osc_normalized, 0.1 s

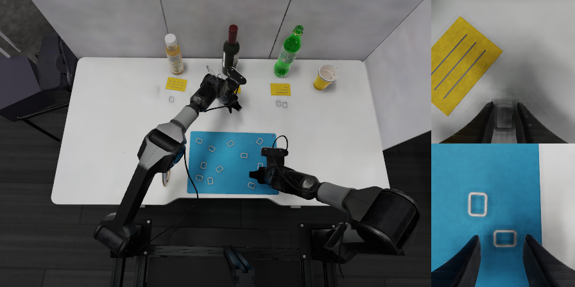R 209 -144 41, 25 -4 -97, -7 -100 2, 36. L 502 -12 21, 26 -29 -92, -71 -70 2, 18. Camera 40 47 912, 30 -1 -95, 2 -100 1

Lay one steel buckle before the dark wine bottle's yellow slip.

[0.000, 0.000, 0.000, 0.000, 0.000, 0.000, 0.27, 0.000, 0.000, 0.000, 0.000, 0.000, 0.000, 0.87]
